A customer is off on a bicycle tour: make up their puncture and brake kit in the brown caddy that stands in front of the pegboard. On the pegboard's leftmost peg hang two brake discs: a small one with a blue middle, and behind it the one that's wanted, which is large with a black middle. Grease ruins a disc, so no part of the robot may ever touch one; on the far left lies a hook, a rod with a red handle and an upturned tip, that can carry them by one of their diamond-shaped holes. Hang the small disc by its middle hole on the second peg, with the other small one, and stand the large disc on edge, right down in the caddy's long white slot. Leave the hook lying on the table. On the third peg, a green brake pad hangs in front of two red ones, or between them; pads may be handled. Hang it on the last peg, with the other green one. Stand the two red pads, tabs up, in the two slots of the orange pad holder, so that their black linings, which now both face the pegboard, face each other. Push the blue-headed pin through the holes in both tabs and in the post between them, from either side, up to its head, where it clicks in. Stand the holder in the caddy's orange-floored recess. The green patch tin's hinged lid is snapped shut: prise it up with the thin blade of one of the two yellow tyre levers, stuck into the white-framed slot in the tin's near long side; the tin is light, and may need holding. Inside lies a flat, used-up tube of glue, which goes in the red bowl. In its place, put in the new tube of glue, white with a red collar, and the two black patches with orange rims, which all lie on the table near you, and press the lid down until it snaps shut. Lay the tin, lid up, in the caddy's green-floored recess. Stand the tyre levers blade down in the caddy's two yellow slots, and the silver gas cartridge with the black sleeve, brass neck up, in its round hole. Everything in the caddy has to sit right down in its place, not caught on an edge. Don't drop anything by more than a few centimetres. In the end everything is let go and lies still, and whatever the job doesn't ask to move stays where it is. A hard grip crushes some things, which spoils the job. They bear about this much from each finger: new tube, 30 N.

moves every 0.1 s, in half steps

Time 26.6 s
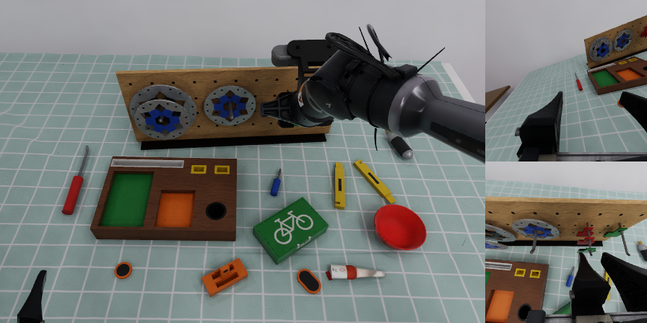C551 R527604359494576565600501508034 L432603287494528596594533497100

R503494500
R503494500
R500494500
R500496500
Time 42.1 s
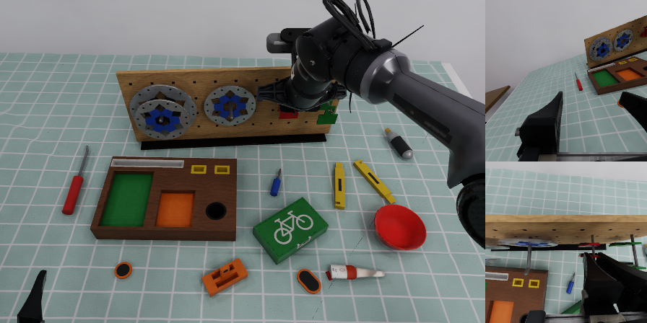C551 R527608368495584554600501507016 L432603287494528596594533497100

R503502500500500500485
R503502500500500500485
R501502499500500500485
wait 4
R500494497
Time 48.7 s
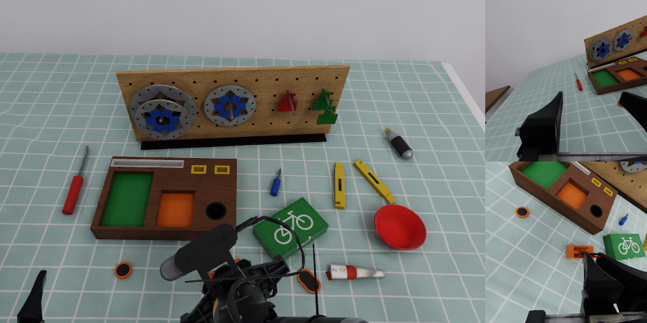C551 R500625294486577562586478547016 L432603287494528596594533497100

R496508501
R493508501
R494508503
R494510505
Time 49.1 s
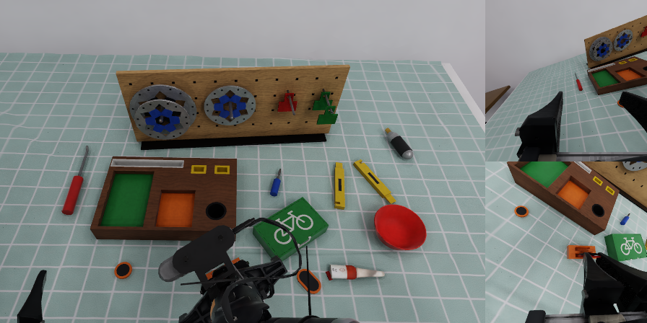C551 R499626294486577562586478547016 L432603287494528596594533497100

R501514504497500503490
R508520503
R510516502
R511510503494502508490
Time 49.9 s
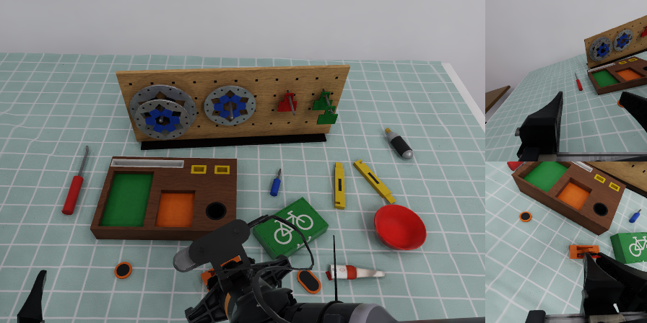C551 R500627296475578557588492548016 L432603287494528596594533497100

R514516498485500519490
R506518495488500511490
R500520492491498505490
R500522489494498500490
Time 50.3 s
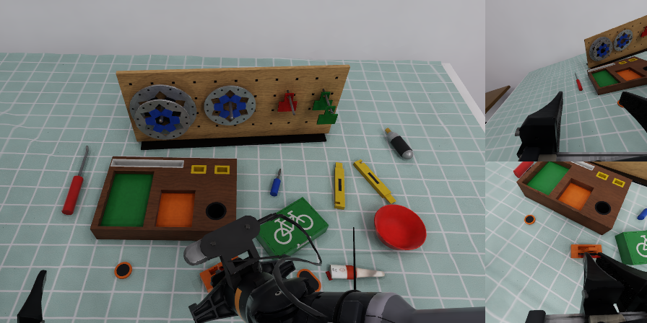C551 R499628296469579554588501548016 L432603287494528596594533497100

R504516493
R504510496
R504508496
R506506495
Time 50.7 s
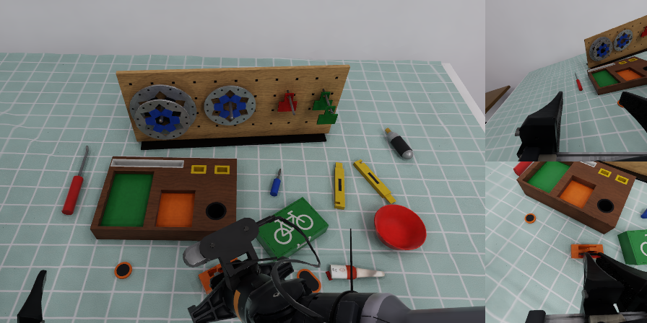C551 R499629295469579553587501548016 L432603287494528596594533497100

R504506496
R506506497
R503504497
R503502497
R504502499
R504502499
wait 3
R501502499500502500516 L513500502495506494488
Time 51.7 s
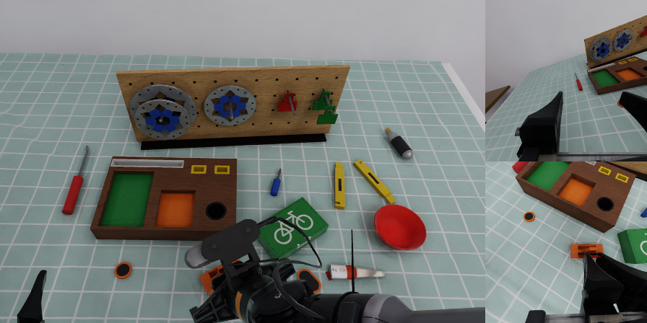C551 R500630295470579553587501549017 L432603287494528596594533497097

R500502500500502500516 L524500505488510487488
R500500500500502500513 L539500507480516478493
R494496503 L549498509471518472500
R494496503 L558500509467518471500
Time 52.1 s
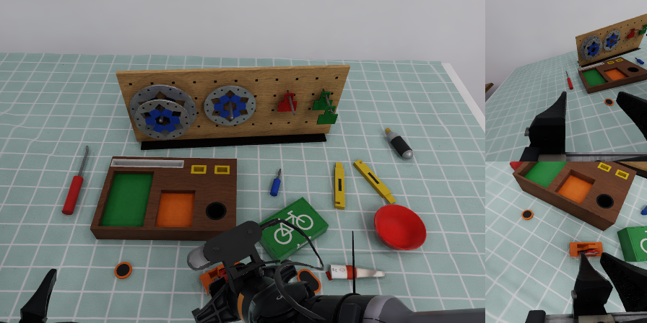C551 R500630295470580553588501548031 L438603288505538592596522485088

R494496503 L559500511463516472500
R506486495500500500500 L563502512460514472500
R516476485500502497500 L568502511459512473500
R517454492501502499500 L570502511457508474500
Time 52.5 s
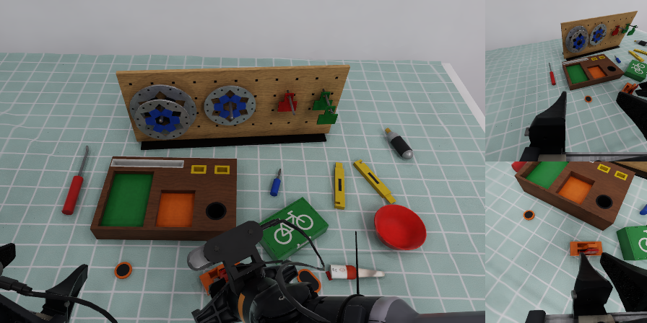C551 R501628294470580552588501548031 L448603290520556581596503474088

R518438499504504502500 L572502510454506477500
R521428519506508503500 L568504511458500482500
R520422536507512504500 L562504511461498487500
R520424545508512506500 L551504510468496492500
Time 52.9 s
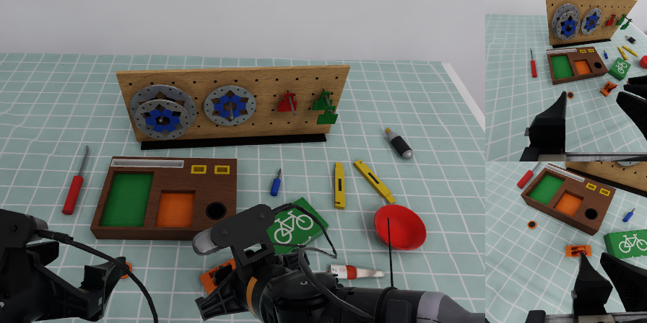C551 R503618296470578555589502545031 L459603292528570566596487474088

R522426550507514504500 L549506509469496493500
R524426555507516504500 L551508507469494493500
R523424557507516504500 L554510508468492492500
R528428562506516503500 L554514508468488495500
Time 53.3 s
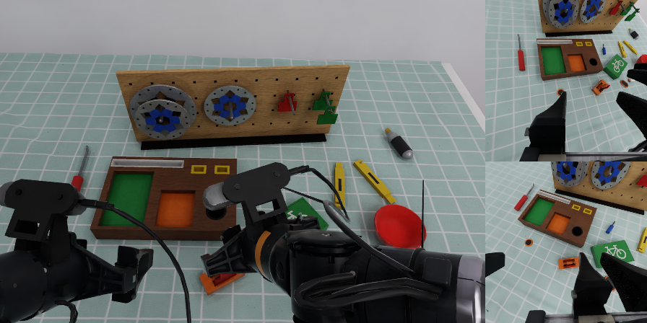C551 R505607305473575561593503538031 L467604293529579555596480479088

R529432566506518503500 L555516506468488495500
R529436566504518502500 L554518505469486496500
R532444569501518501500 L551520505469484499500
R536452573499518499500 L548524505469482499500
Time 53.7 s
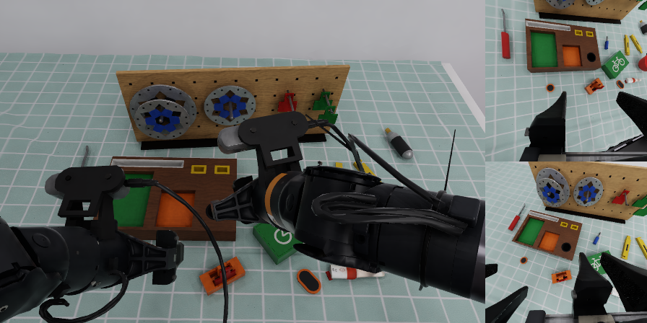C551 R509598316478573565596504528031 L476608295526587542597476491088

R537464575497518497500 L545528504470482500500
R535476576496516496500 L544528503472482502500
R537484578495516494500 L542532502470480503500
R538488579495516494500 L540532501472480505500
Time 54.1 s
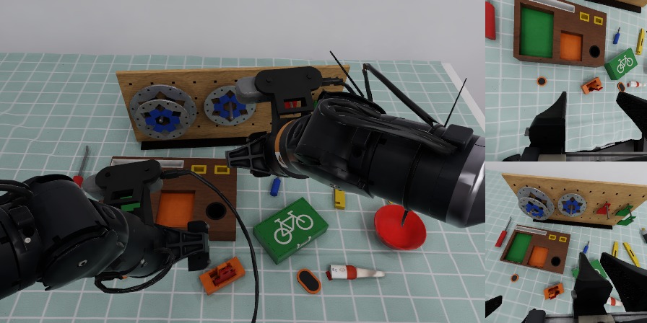C551 R514594329486574565598502518031 L483612296521593531597477505088

R538492579492516494500 L535536500473480506500
R537496581490514495500 L534538498473478506500
R537500581490512495500 L533538500474478508500
R535504579492510497500 L531540498476476506500
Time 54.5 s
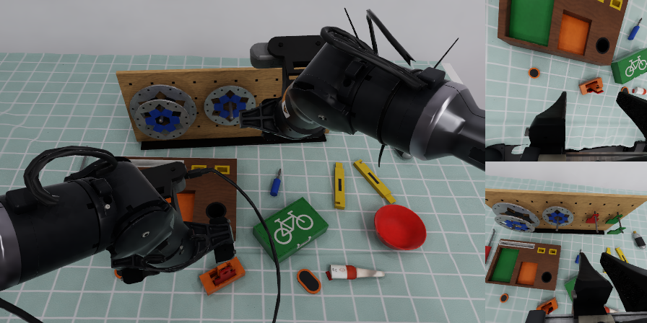C551 R520593343494578563600500510031 L488618297515597520596481519088

R535506579492508497500 L528540498477476508500
R533508579492508500500 L528540498477476508500
R527516576492504500500 L528540498477476511500
R520520569492502500500 L527538497478478509500
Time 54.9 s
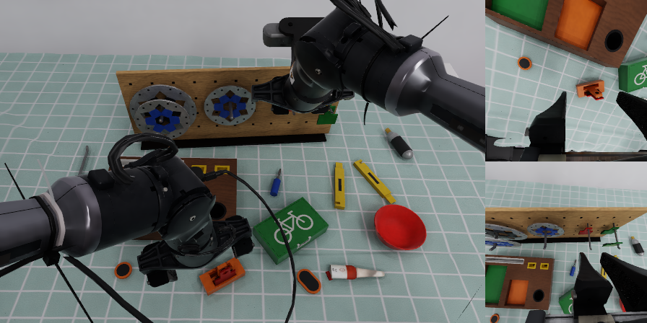C551 R524596357497580560600500505031 L493625299509599511593488533088

R515522557492500500500 L523534495481480509500
R511518547492498500500 L519526494484482507500
R509510530 L513518493488488505500
R506506524 L510514493491490505500
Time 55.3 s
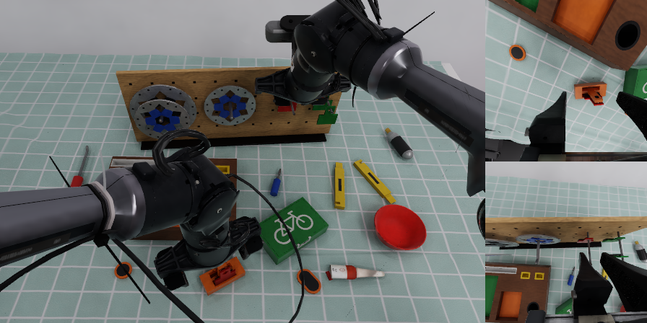C551 R526600364497583556600500505031 L496629299505600505590493542088

R503506521 L510514493491492505500
R503506521499498501500 L510514493493492504500
R504506519 L510512493493492504500
R505504517497498503500 L510512493493494504500
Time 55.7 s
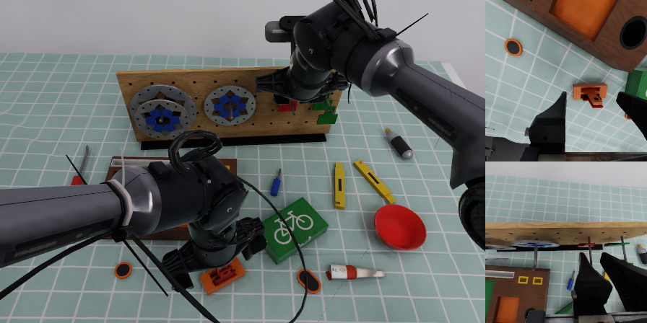C551 R526602367497583555600500506031 L497631299504600503588495546088

R504504516 L509510495493494504500
R504504516497498503500 L507510493493494504500
R504502513 L506508492493494504500
R504498507 L503506492494496503500
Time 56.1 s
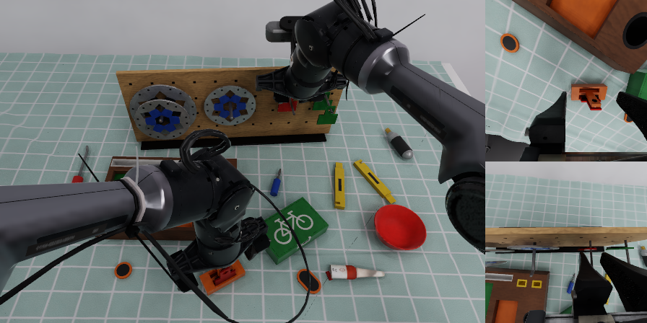C551 R526604370496584554600501507031 L498632299503600501587497549088

R503494503 L503504492
R504492502 L503502492
R503492500 L502502493
R503494500 L500502492
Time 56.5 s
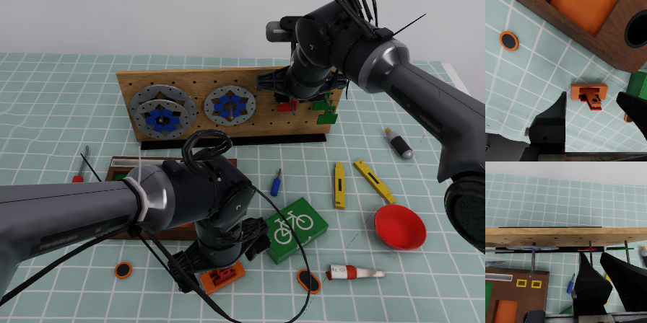C551 R526604370495584554600501507031 L499632299503600501587497550088

R501494501 L500502494
R501494501 L500502494
R500494500
hold
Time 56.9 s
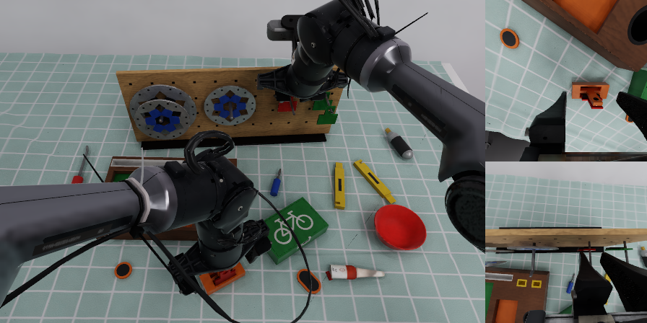C551 R526603370495584554600502507031 L499632298502600500587498550088

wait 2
R498502507 L499510501
R495504513503498500500 L497520500501502501500
R495512515 L497528503
R498522515 L496530504504502502500
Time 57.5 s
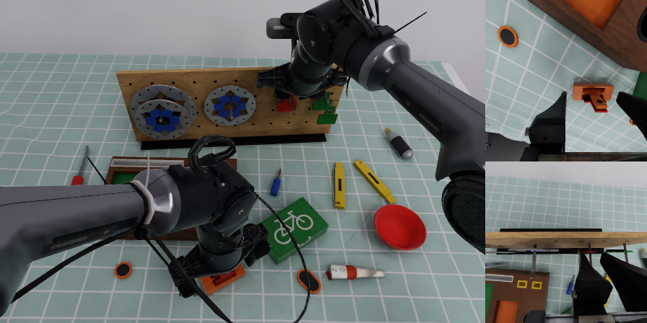C551 R526603371495584554600501507031 L498635298501600499587500550088

R498522515 L497526506
R497520517 L496522507
R494516517 L494520508
R494512514 L496518507
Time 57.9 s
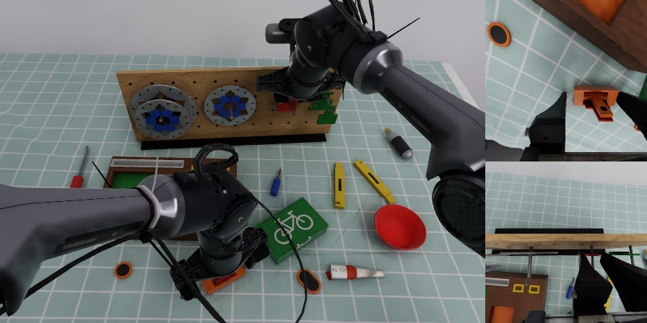C551 R526606373495584554600501507031 L499638298501600499587499550088

R498510507 L498508504
R501510501500500500500 L501500501500500500500
R501508501 L501498501500500500494
R500506500 L503500503501502499494
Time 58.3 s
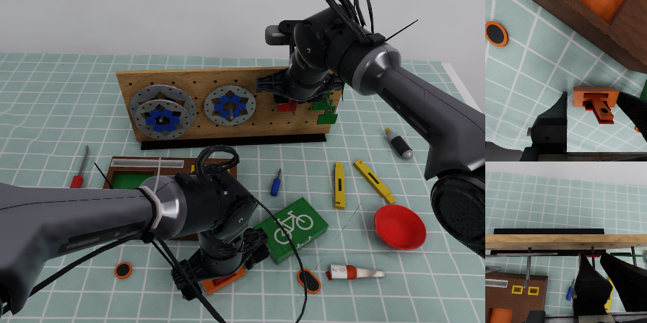C551 R526607373495584554600501507031 L499638298501600500587499550084

R499506501 L501500504
R499504501
R499504501
R499506501 L501500504
R500504500500500500493
R499504501500500500493
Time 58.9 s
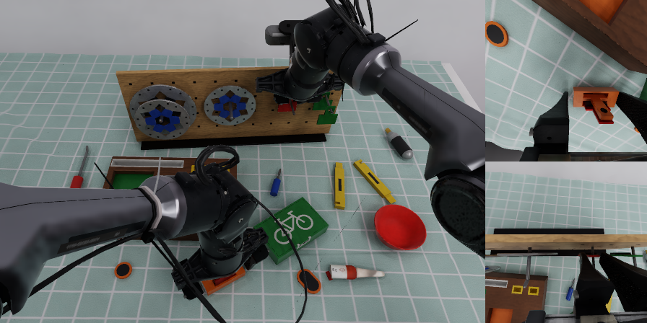C551 R526607373495584554600501507027 L499638298501600500587499550082

R499504501
hold
hold
hold
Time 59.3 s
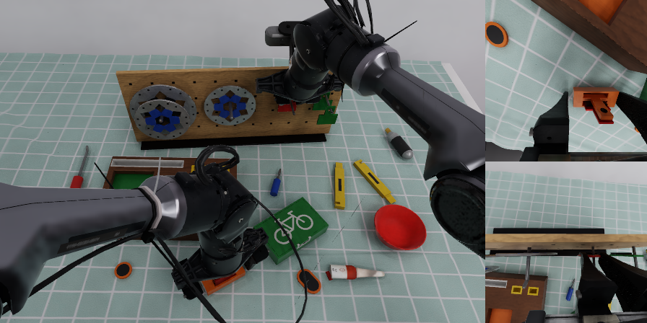C551 R526608373495584554600501507025 L499638298501600500587499550082

R500500500500500500476 L499500501500500500460
R500500500500500500476 L500500500500498500460
R500500500500500500485 L500500500500498500460
R500500500500500500485 L500500500500498500460
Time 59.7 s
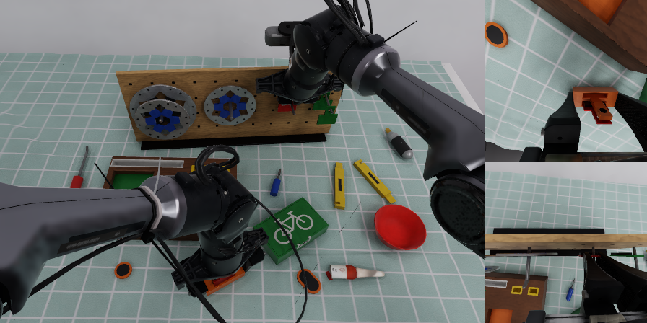C551 R526608373495584554600501507016 L499638298501600500587499549068

R500500500500500500485 L500500500500500500460
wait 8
L499494501
L497490500
L497486500
L499480501
L499480501501522501490
L499482501501544501490
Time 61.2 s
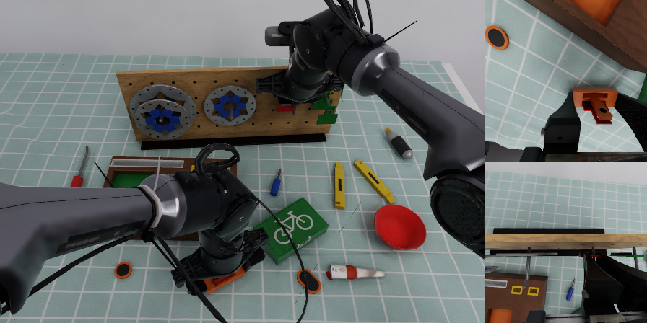C551 R526608373495584554600501507016 L499638298501600499589499545068

L500486500501584501490
L500486500501614501490
L500486500501634501490
L500488500501640501490
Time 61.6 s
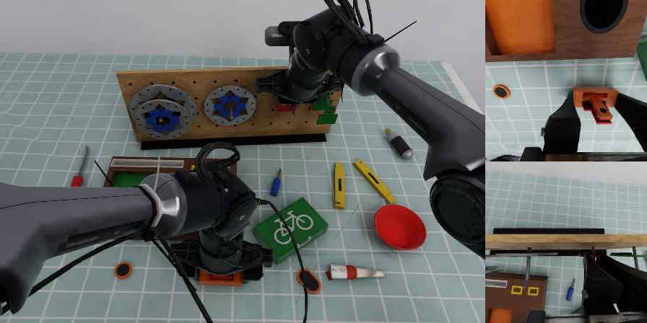C551 R526608373495584554600501507016 L498637298500600498599500486068

L500488500501642501490
L501488499501642501490
L501488499501642501490
L503488497501642501490
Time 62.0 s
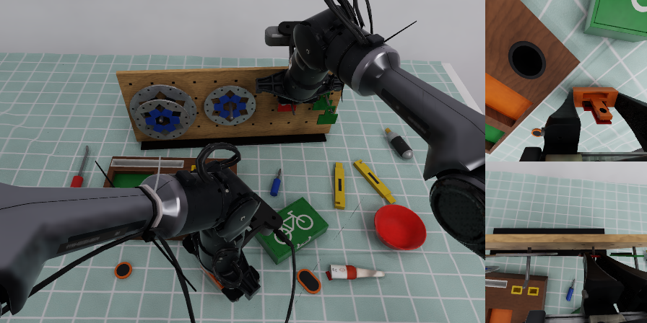C551 R526608373495584554600501507016 L497637299498600497560499420068

L501488499501642501490
L501488499503642500490
L501488499503642500490
L501488499501642501490
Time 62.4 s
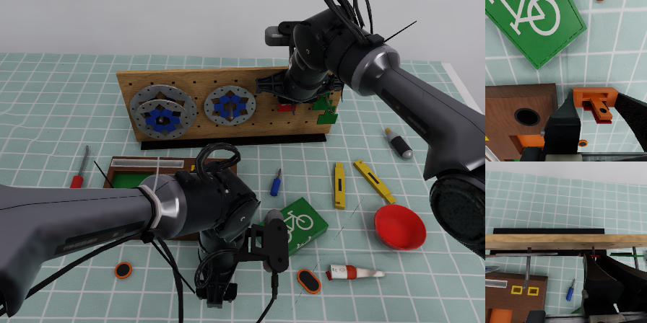C551 R526608373495584554600501507016 L497637300496600499485498401068

L500490494501642501490
L500492494501642501490
L500492494501618501490
L500492494500596500490
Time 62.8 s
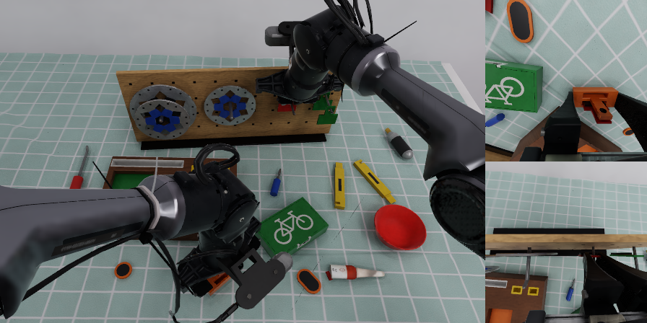C551 R526608373495584554600501507016 L497637300495600501422497437068

L500494494499554499490
L500496497496526496490
L500500497497506494490
L500504497497502494490
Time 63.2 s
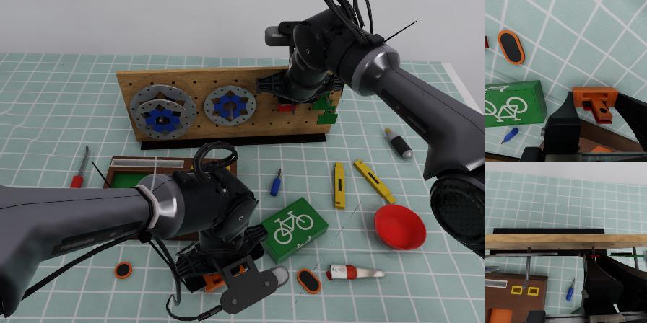C551 R526608373495584554600501507016 L498637300497600500412498452068

L499508499
L500510497
L499508496
L497506494
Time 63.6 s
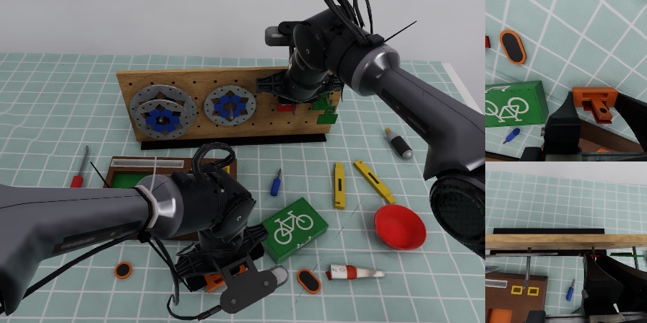C551 R526608373495584554600501507016 L498638301499600501412499453068

L495504494
L495504494
L496502496497498500521
L499500499500498500521
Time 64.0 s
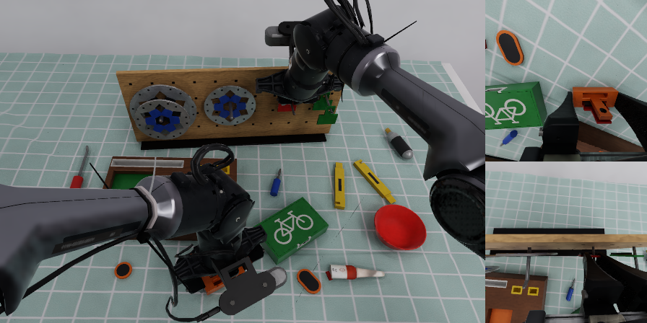C551 R526608373495584554600501507017 L498638300499600500412499452077

L500500500500500500517
hold
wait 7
R500492497 L501476501
R499486493503498500490 L503452503504500499500
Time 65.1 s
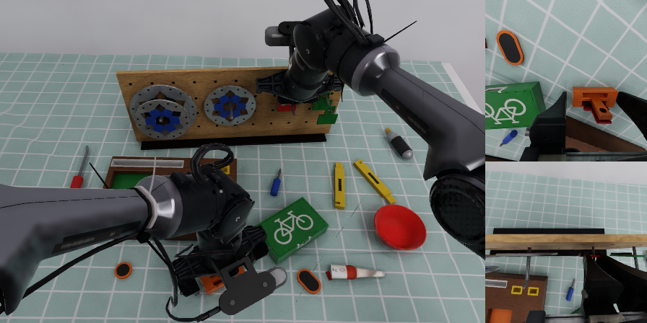C551 R526608373495584554600501507017 L498638300499600500412499452087

R499484487 L500450503509498497500
R498484480504500499490 L496456501511496498500
R497484473 L496462501523492492500
R497486467 L494464500533492488500
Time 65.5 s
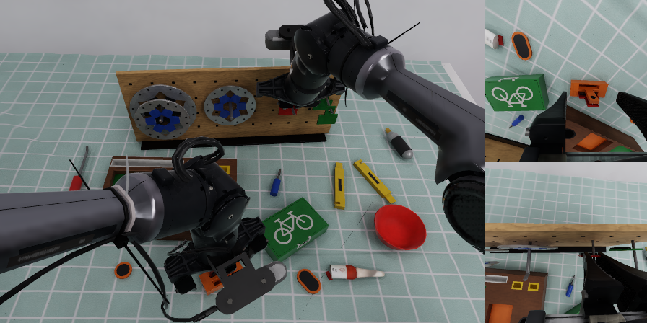C551 R526607369495584554600501508017 L497631300501600507414504449087

R498486466 L499462501539490480460
R501488466 L501460504542488475460
R501488466 L497462503541488467475
R501488466 L492464500538488465494
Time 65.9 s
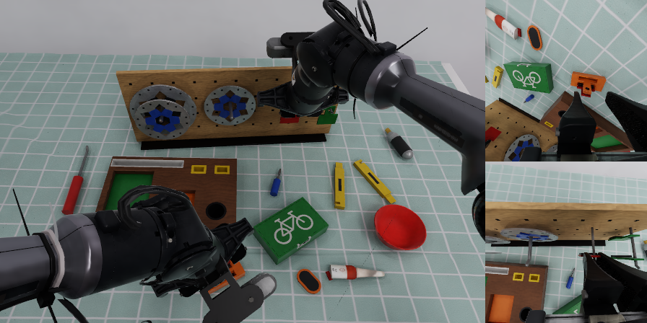C551 R527607364496584554600500507017 L495627300512595529419526447048

R501486469 L486468494533488459500
R500486473 L483472491527486456500
R501484475 L481476488519486453500
R501484475 L479480487514484451500
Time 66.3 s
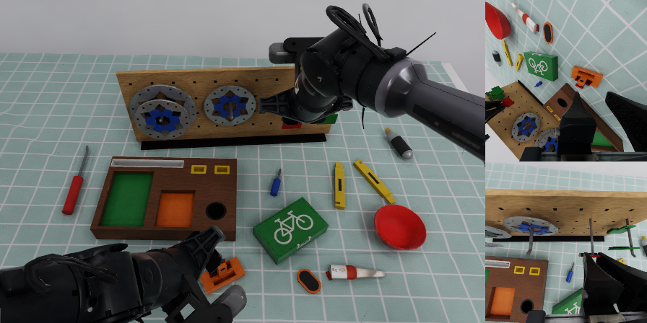C551 R527607359496584554600500507017 L490624297529586543432550446048

R501494463499498499490 L476482486507484449500
R502500455497498497490 L478484485505482449500
R498500436499498496490 L481484485499484455500
R491496423502496493490 L485486487496484457500
